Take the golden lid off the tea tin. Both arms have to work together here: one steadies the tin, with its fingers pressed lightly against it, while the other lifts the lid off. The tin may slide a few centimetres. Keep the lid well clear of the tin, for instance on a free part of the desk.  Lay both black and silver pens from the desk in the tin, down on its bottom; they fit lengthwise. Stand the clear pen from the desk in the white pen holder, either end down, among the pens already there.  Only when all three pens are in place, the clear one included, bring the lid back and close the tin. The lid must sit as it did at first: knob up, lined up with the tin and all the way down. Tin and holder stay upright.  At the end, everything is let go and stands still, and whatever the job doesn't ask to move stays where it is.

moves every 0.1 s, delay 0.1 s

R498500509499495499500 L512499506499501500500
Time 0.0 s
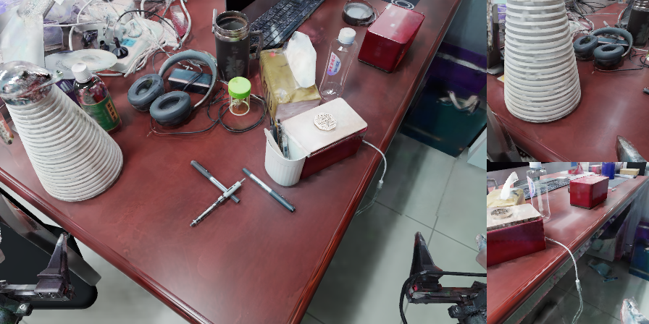C556 R576615294496517598600508502088 L426612293504518598600502495088

R497501518499490498500 L524498511497502500500
R493496523501485498500 L529492515499501500500
R490490524504484498500 L528486516501499499500
R489488524504484497500 L529486517502499499500
R491488524504484496500 L530487517501499498500
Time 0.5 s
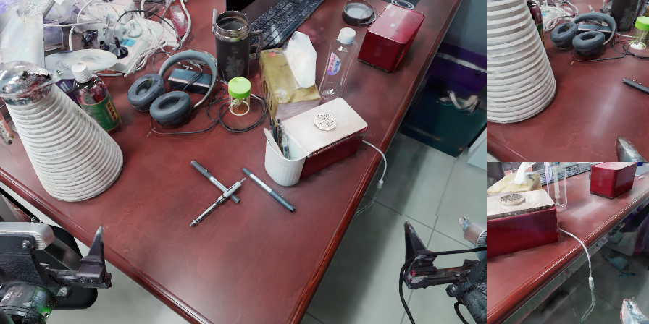C556 R574618303479524595598508520088 L440613299509527596599504489088

R492491524504485496500 L531488517501500498500
R493493523503485497500 L532488516500500498500
R494493523503485497500 L533490516500501498500
R494495523502485497500 L533491516499501498500
R495497523501485497500 L532492515499501498500
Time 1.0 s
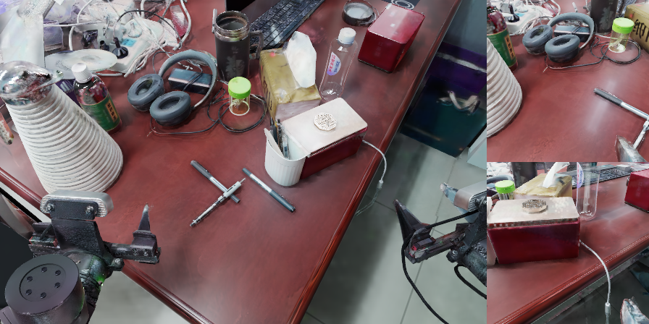C556 R572618315459526587591506541088 L457611307512531594599504486088

R497498522501485497500 L533492515499501498500
R498499522500484497500 L533493515499501499500
R498501521499484497500 L533494515498501499500
R498502520499485497500 L533494515498501499500
R498503519499485498500 L533496514497501499500
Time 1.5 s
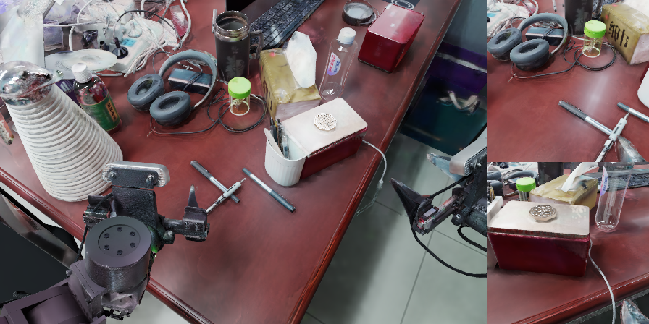C556 R572617326443528577581503559088 L472610314515535593598503483088

R499502519499485498500 L532496513497501500500
R500502519498484498500 L532496513497501500500
R501503518498484498500 L532496514497501500500
R501504517498485498500 L532497514497501500500
R500503516498485499500 L533497513497502501500
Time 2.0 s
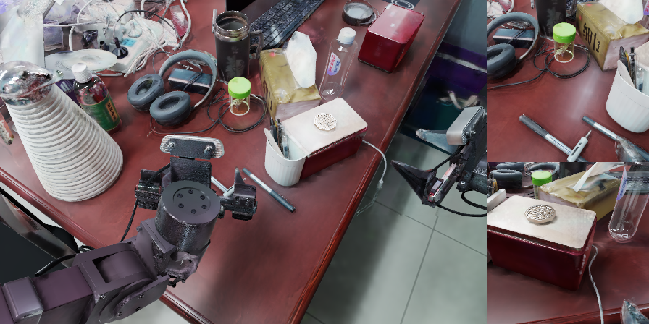C556 R573619339427533560564502577088 L490608322518540590598502480088

R500502516498484499500 L533498513497502501500
R499503516498484499500 L533497513496502500500
R499504515498484500500 L534498513496502500500
R495505514498484500500 L534498513496503500500
R492505513498484500500 L534499512496503500500
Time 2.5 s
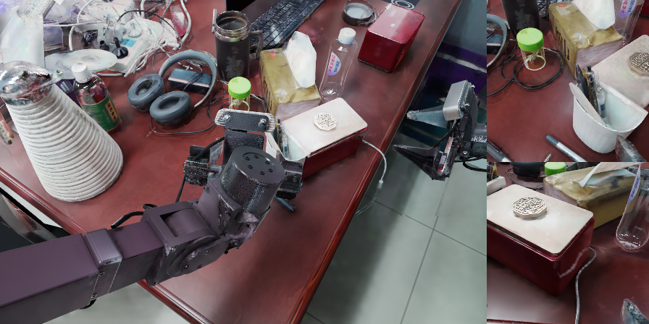C556 R575622351417538541545502589088 L507608329520545587597502476088

R487504508498485500500 L534498513496503500500
R484503503497485501500 L534498513496503501500
R488500498498490502500 L533498514496503501500
R493498494498495502500 L533499514496502501500
R497495496 L530500514496502500500
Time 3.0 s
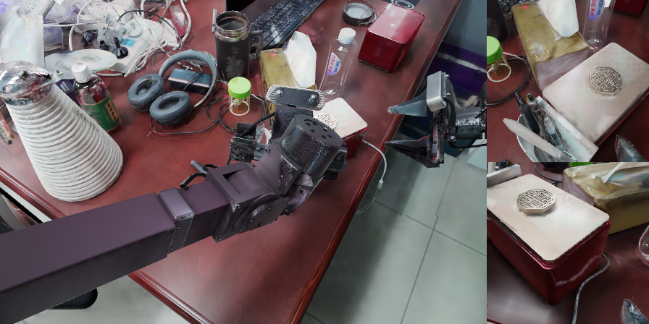C556 R570624354412540525529504596088 L523607338523550583596501473088

R498495498 L525501511497502500500
R499496498 L518500508498502500500
R498496498 L515499508498502500500
R499497499 L513498508498502500500
R499497500 L510499507498502500500
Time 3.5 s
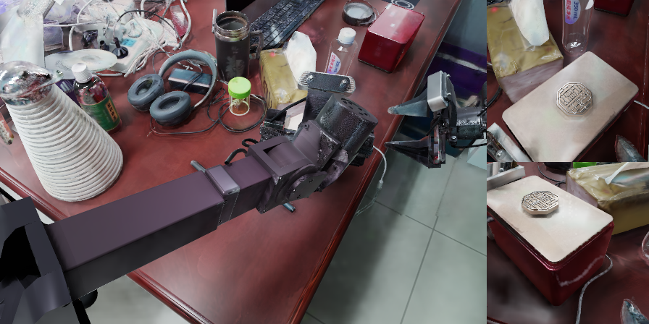C556 R570624353412540524528504596088 L532609342525553581595500470088

R499497500 L508499506
L504499504
L503499503498501500500
L504498505
L504499505498501500500
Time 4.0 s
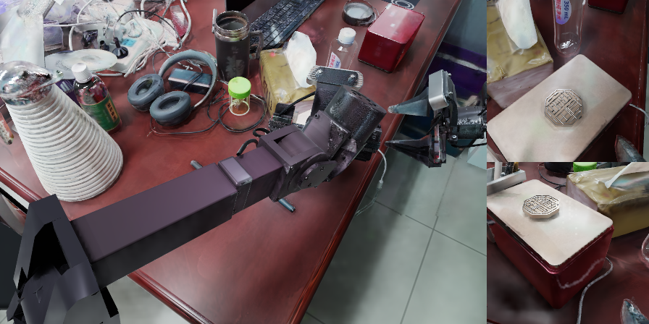C556 R570623353411539524528504596088 L535609345526555579595500469088

L503500506
L503500504499501500500
L502498502
L501496500
L500496500
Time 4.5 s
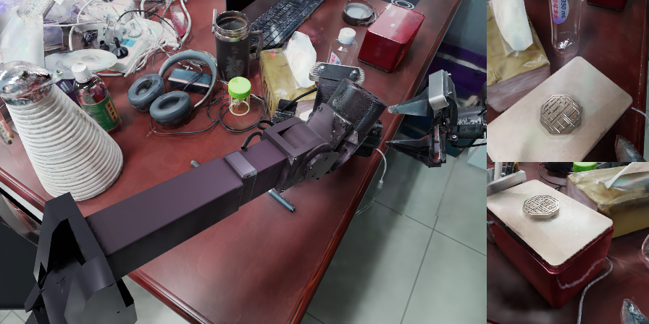C556 R570623353411539524528504596088 L537611347526557578595500468088

L500496500
L500496500
L500496500
L500497500
L500497500
L500498500
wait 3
R495511504501500503460 L504506507501501500476
R490522507502500506460 L508514515501501500476
R488528508502500506467 L511521519502501500487
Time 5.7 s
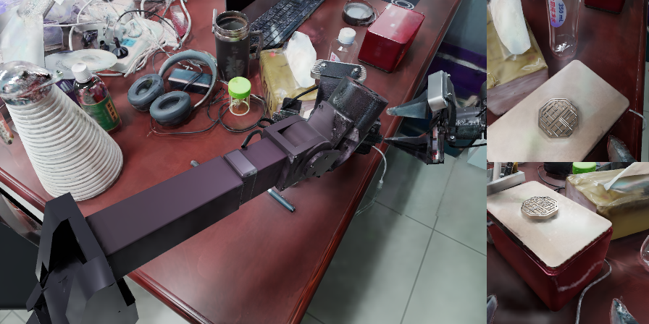C556 R568626354410535525528503596055 L538610349528555579594499467067

R489524508502501505485 L509524517
R492516508502501505495 L508518513501501500500
R492511507502500503500 L506513509
R492508504 L505512506
R493505503 L504512505
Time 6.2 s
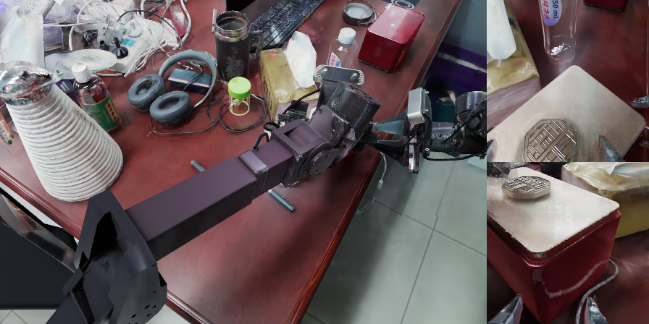C556 R564634357408530526528503596041 L540618355528555579594500466065

R496503502 L503511503
R499502501 L502510501
L501509501
L500510501
L501509501
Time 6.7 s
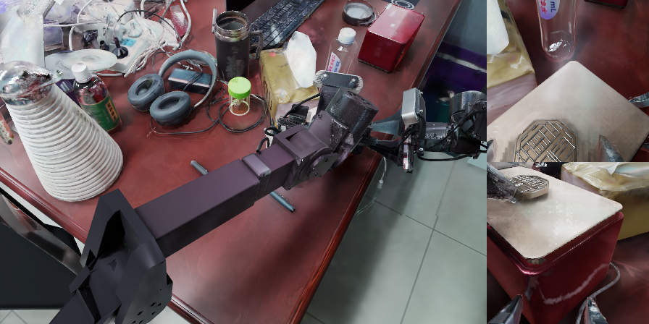C556 R562635358408529526528503596041 L541621356528555579594500466065

L501509500
L500509500
L500509500
L500507500
L500506500500500500460
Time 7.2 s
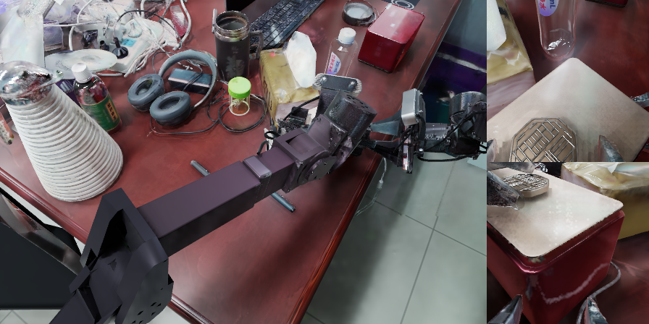C556 R562635358408529526528503596041 L541623356529554579594499466065

L500507500500500500460
L499507499500500501460
L500507498499500501460
L500507498499500501460
L500506498499500501460
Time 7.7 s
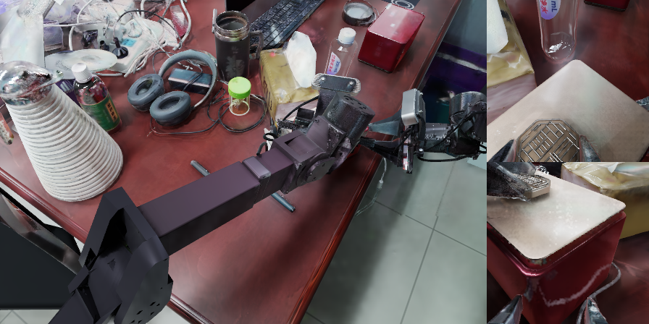C556 R562635358408529526528503596041 L541623356529552580594499467041

L500506498
L500506498
L500505498
L500505498
L500505498
L500504499
L500504499
L499504499
L499504499
L499504499
L499503499
L499503499
L499503499
L500503499
L500503499
L500502499
L500502499
L500502499
L500502500
L500502499
L500502499
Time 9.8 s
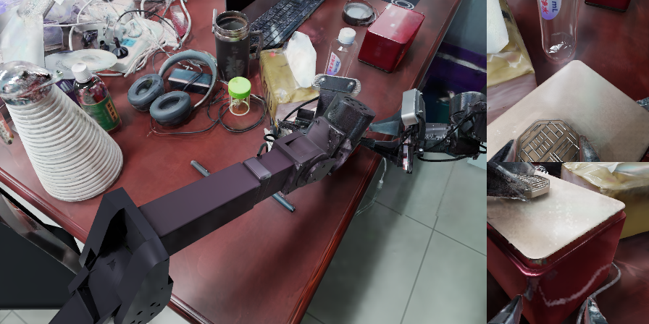C556 R562635358408529526528503596041 L541623356529552580594499467041

L500502500
L500502500
hold
L503502501
L505502503
L505502503
L506502503
L508502504
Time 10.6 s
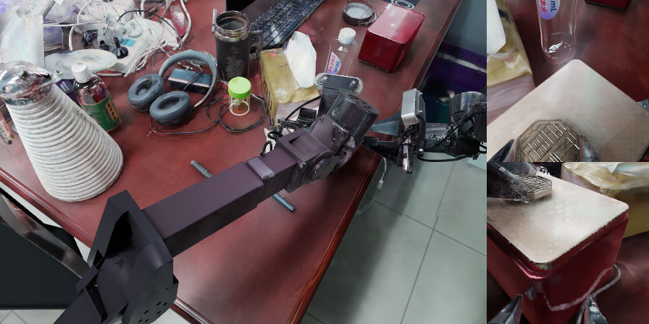C556 R562635358408529526528503596041 L542623357527553580595499468041

L508502504
L506502503
L505502502
L504502501
L503502501
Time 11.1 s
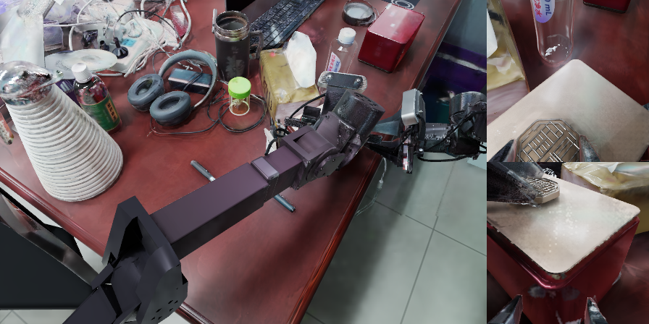C556 R562635358408529526528503596041 L544623358527553580595499468041

L503502501
L503501501
L503501501
L503502501
L502502500
L502501500
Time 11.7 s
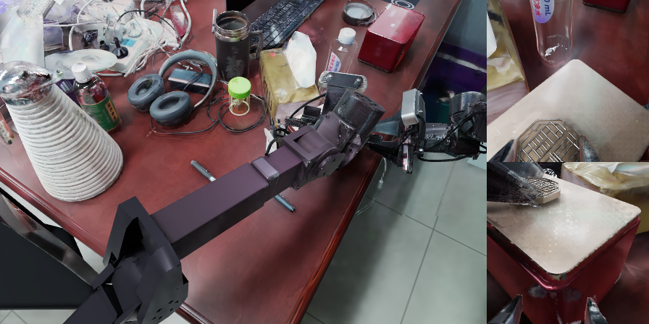C556 R562635358408529526528503596041 L544623358527553580595499468041

L502502500
L503502500
L502502500
L502502500
L502502500
R497500500 L502499501
R494500501 L502497501
R494498502 L503496501
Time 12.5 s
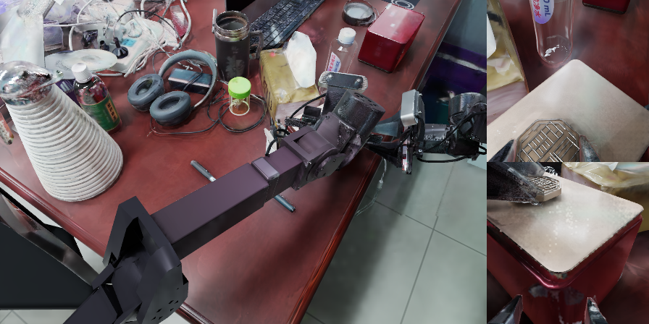C556 R562636357408529525528504596041 L544623358527553580595499468041

R496496502 L503495502
R497496501 L503495501501502499490
R497496501 L503493501502502498490
R496495501 L503491501502502498490
R496495501 L503489501502502498490
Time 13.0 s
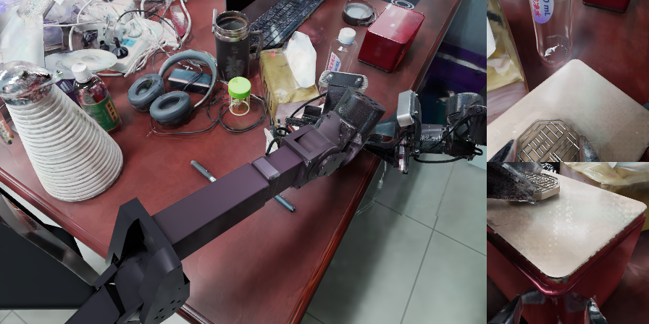C556 R561636358408530526528504596041 L544623358527553580595499468041

R495496501 L503486501502502498490
R495496501 L503484501502502498490
R495495501 L503479501503502497490
R494495502 L503475502504501496490
R494496502 L501470504505501495490
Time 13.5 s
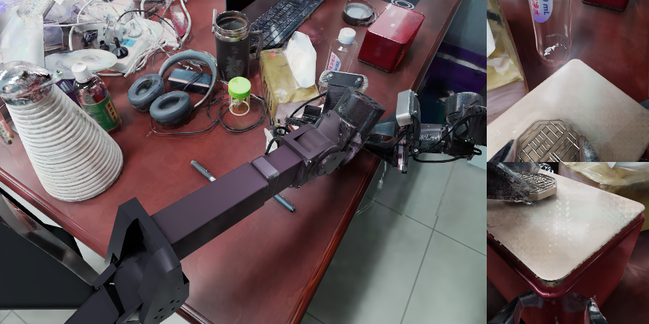C556 R561637358408530526529505596041 L544623358527554580595500468041

R494495502 L500466506506501494490
R495495502 L500463506507501494490
R496496501 L502464506507500493490
R497496501 L503462507508500492490
R497495501 L502459508508500492490
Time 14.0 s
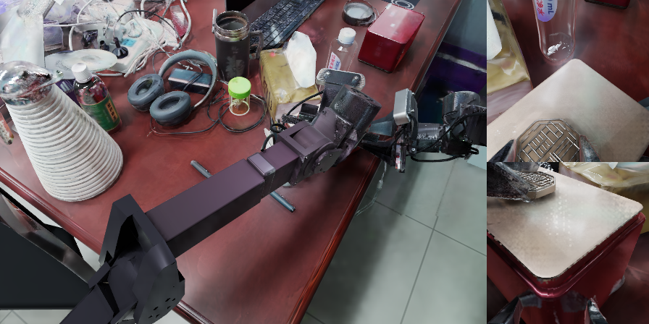C556 R560636359408530526528504596041 L543622358528555579594500467041

R498496501 L502456508509500491490
R498496501 L501455509509499491490
R499496501 L501452510510499490490
R500497501 L502452509510499490490
R500497500 L503453509510499490490
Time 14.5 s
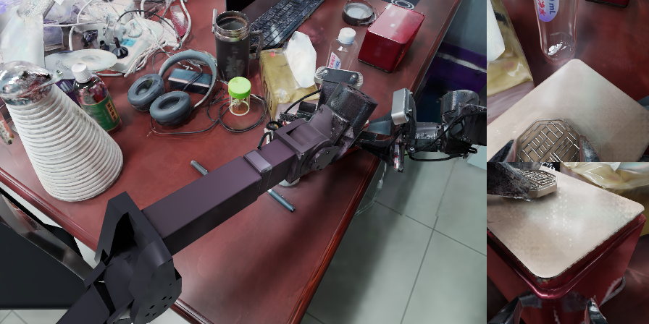C556 R559636359408530526528504596041 L542622358529556578594500465041

R500497500 L503454509510498490490
L503455509510498490490
L503455509510498490490
L503455509510498490490
L502462508509498492490
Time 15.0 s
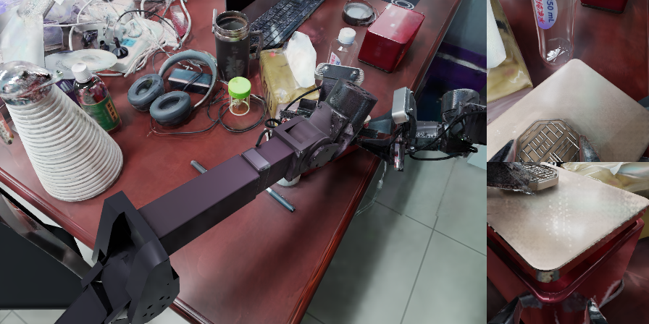C556 R559635359408530526528503596041 L543616359531552579594498465041

L500475506506498495490
L498490504503498498490
L499498502
L499499502
hold
